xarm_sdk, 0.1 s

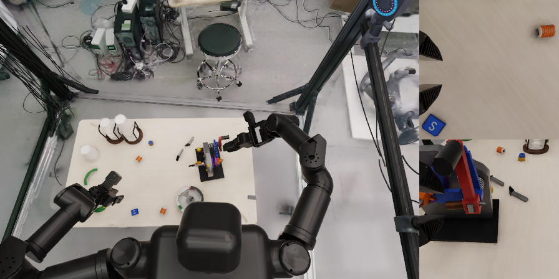R 472 -85 117, -11 71 -69, 11 -68 -72, 28. L 255 446 68, 21 -12 -97, -64 -77 -4, 30. Camera 48 -5 1288, 38 0 -93, 0 -100 -1
right.set_servo_cartesian([472.4, -85.4, 116.9, -133.8, -0.2, 9.3])
right.set_gripper_position(252)
left.set_servo_cartesian([255.2, 446.3, 68.3, -177.6, -13.8, -40.2])
left.set_gripper_position(267)

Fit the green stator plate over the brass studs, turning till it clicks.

right.set_gripper_position(253)
left.set_servo_cartesian([241.7, 474.5, 62.4, -178.3, -10.8, -38.6])
left.set_gripper_position(274)
